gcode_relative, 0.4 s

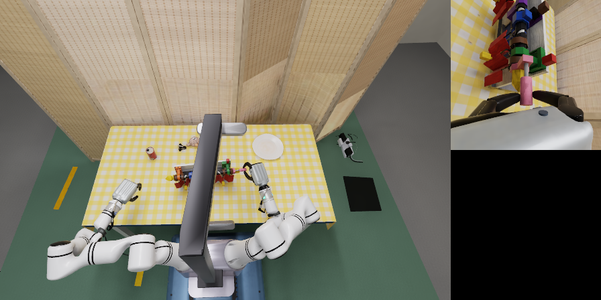R 423 -180 225, 49 68 -54, 70 6 71, 15, tips -8 80 131, -5 120 138, -14 89 85, -32 88 81, -51 93 79. L 330 372 192, 19 -32 -93, 87 -38 31, 25, tips 12 71 134, 16 120 140, 20 86 84, 37 87 77, 56 94 73. Camera -163 -44 1365, 53 -3 -85, -5 -100 1

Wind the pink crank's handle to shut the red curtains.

T1 G91 G1 X-2.3 Y-0.1 Z-0.3 A0.1 B-0.1 C-0.1 S0.0
T2 G91 G1 X0.0 Y0.0 Z0.0 A0.0 B0.0 C0.0 S29.9
